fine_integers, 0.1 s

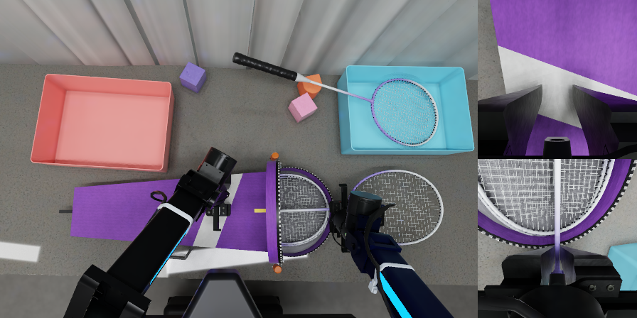R 319 -287 71, 32 -6 -95, 95 7 31, 7. L 350 6 91, -1 -24 -97, -100 0 1, 31. Camera 307 -1 897, 17 -3 -98, 1 -100 3
31861,-28671,7108,19602,20715,2500,744,35049,577,9057,20911,-20837,2534,3143

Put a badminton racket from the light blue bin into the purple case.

31718,-23989,6885,19937,20366,2267,0,35164,474,7959,20921,-20933,2530,3204
